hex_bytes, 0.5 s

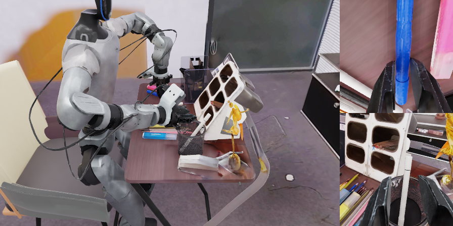R 58 504 726, 79 33 51, 52 6 -85, 31. L -39 641 1068, -1 100 0, 55 1 83, 14. Camera 654, 0 57 82, 100 1 0

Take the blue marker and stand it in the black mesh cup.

81A7ED6B08188367EB9D57BA7AC65D8B685E74DFFF
